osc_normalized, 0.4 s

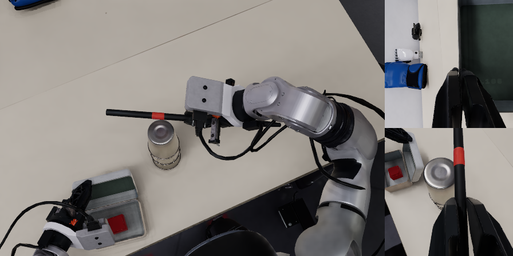R 300 -70 211, 36 63 -68, 87 -50 1, 11. L 294 146 93, 66 -65 -37, -43 8 -90, 2. Camera 81 29 939, 26 -12 -96, -43 -90 0

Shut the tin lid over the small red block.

[-0.031, 0.083, 0.029, -0.005, -0.001, 0.124, 1.00, -0.160, 0.040, 0.000, -0.124, -0.541, 0.001, 1.00]
